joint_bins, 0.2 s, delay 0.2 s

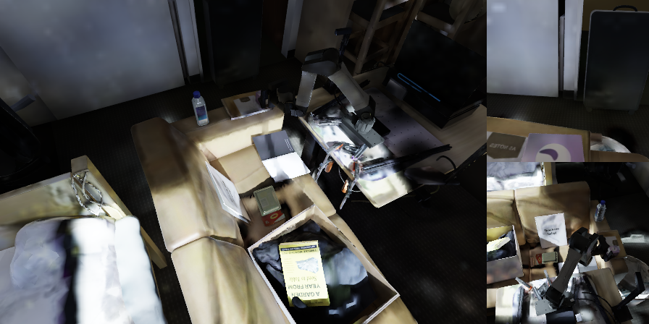R joints -50 139 49 78 39 8, 228 -429 -35, 0 -99 -16, -100 0 -1, 74. Camera 853 442 877, -29 -51 -81, -87 49 0

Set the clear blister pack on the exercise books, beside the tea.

135 122 121 122 117 116 253
